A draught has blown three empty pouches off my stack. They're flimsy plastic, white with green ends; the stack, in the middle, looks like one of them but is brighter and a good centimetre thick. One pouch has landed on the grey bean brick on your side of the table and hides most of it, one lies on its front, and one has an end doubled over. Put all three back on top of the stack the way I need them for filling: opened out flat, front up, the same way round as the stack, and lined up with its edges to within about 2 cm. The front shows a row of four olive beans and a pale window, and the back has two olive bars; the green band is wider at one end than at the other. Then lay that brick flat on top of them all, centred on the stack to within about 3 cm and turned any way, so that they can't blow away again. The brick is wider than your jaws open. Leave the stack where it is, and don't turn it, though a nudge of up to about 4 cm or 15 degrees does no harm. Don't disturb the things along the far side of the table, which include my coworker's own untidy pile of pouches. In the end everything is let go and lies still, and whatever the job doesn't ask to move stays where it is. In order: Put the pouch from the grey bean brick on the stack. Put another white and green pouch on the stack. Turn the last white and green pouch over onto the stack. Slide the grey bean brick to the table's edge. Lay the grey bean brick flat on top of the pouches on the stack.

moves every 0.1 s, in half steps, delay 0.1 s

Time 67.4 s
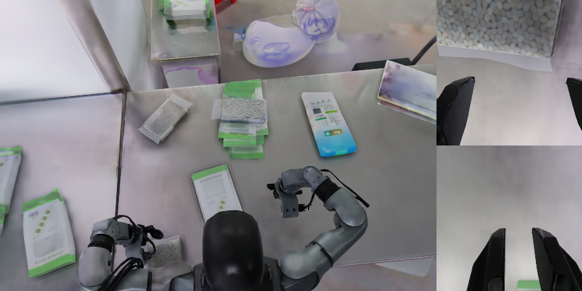C563 R548733321496600505400496494019e580676290 L443743287533594507408533481069e431669254

L475496489518498479500
L476496486519496476500
L474498487517496481500
L475496484519496480500
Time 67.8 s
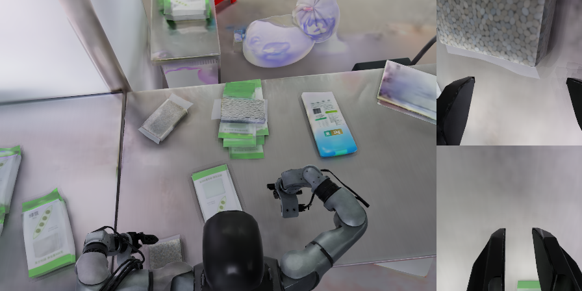C563 R548733321496600505400496494019e580676290 L441742284546588515414548482069e432667252

L474494482520494478500
L473496481517494481500
L475498480518494483500
L479498475517492481500
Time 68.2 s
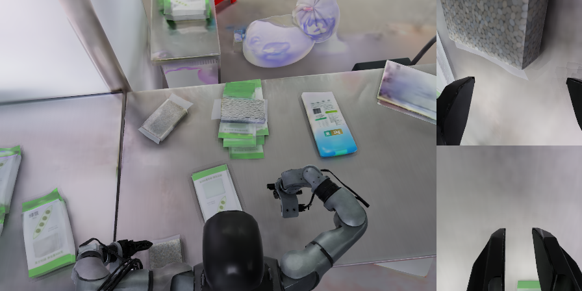C563 R548733321496600505400496494019e580676290 L438742281557578525423561484069e432668252

L479496475517492481500
L479496475517488486500
L480496472517484489500
L482496469515482489500
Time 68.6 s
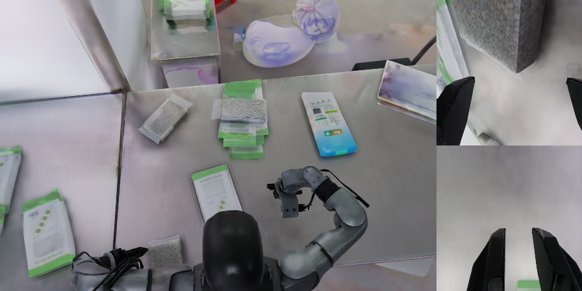C563 R548733321496600505400496494019e580676290 L436741276565566537433573487069e431672253

L486498476512486493500
L488498475510484497500
L491498471506482499500
L494498464506478499500
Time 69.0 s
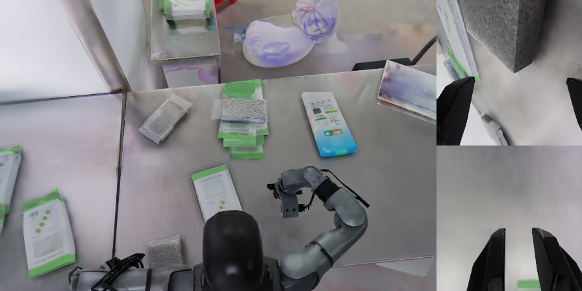C563 R548733321496600505400496494019e580676290 L435741273566559546439578487069e430674252

L497498470506482499500
L499500469504480503500
L499500466503476505500
L502500462501474506500
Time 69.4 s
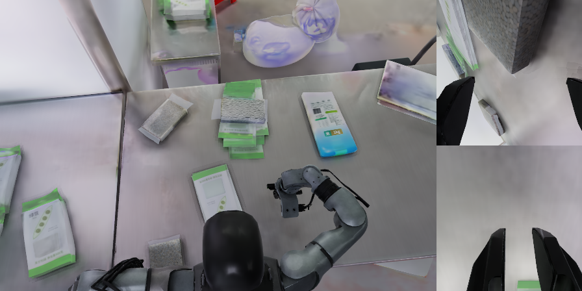C563 R548733321496600505400496494019e580676290 L435740268559556558443580482069e430675252

L500500470499480507500
L501500470499480507500
L503500464498478508500
L504500459496474509500
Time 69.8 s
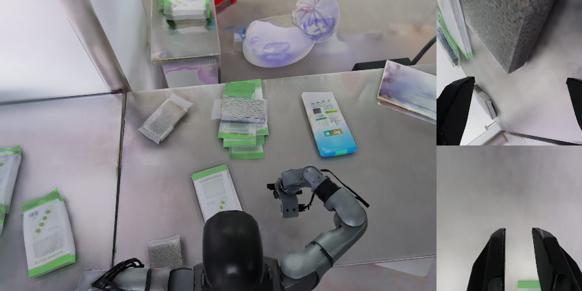C563 R548733321496600505400496494019e580676290 L436740264550556566444579475069e430675251

L503500469497482506500
L502500467497480506500
L505500463497478506500
L505500456495472507500
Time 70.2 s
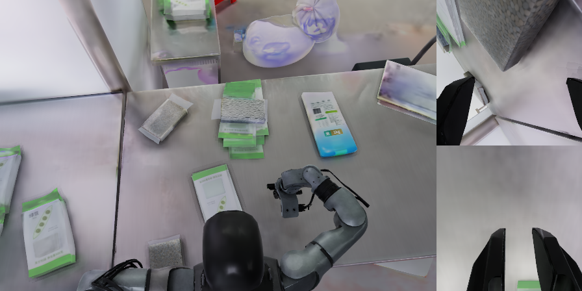C563 R548733321496600505400496494019e580676290 L437740261541557572445578469069e430676250

L501500465495482507500
L501500470497480506500
L505500472503478505500
L507500476506474503500
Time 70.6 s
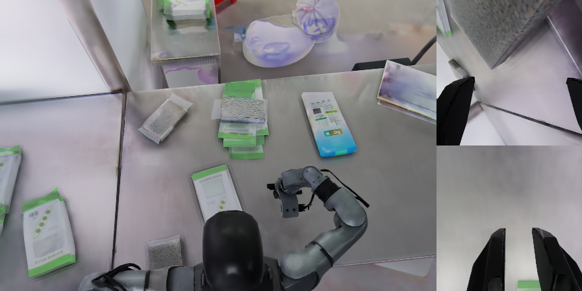C563 R548733321496600505400496494019e580676290 L438740254528560574448575459069e429678248

L505500502520474503500
L505504509522474502500
L505504488512476500500
L504506482510478497500
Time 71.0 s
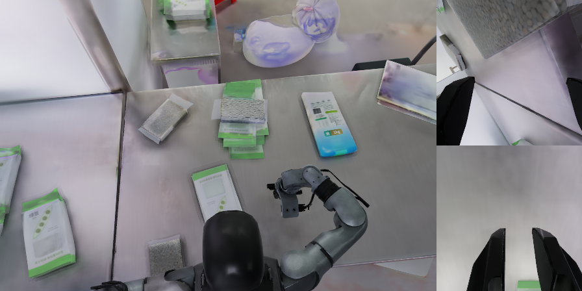C563 R548733321496600505400496494019e580676290 L439741250512556582458578453069e431679238

L506506474508476493500
L506506474507478492500
L508506477508480489500
L509508479508480489500
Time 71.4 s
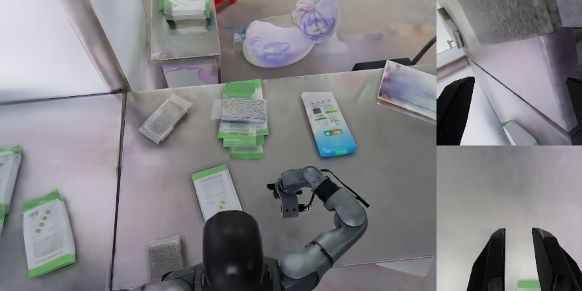C563 R549733321496600505400496494019e580676290 L440742248501549587468583454069e433681231

L510508476509480488500
L507506480504490491500
L507506480504492491500
L508506482504490491500
